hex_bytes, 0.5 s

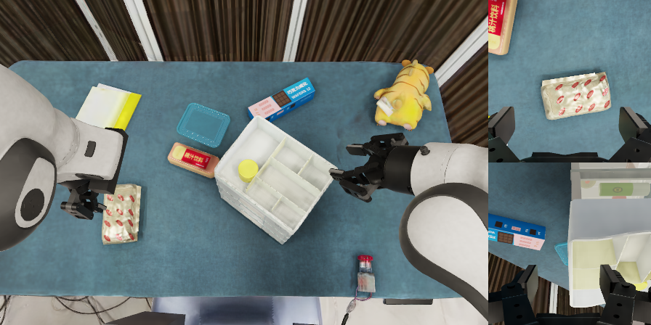R 188 560 210, -50 77 40, -62 0 -78, 52. L -257 555 169, 0 100 3, -11 3 -99, 85. Camera 845, -1 94 35, 100 1 0

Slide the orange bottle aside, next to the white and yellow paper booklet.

7F280E8347E38137F79F38B75E79A87F18708F9006
